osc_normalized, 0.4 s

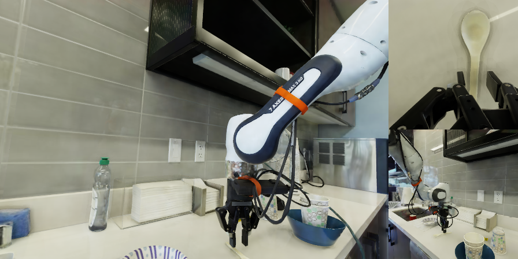R 553 72 37, -3 0 -100, 40 92 -1, 30. Camera 235 532 289, 76 -65 8, -65 -75 7

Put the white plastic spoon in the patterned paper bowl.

[-0.001, 0.003, -0.069, 0.000, -0.003, 0.005, 0.28]
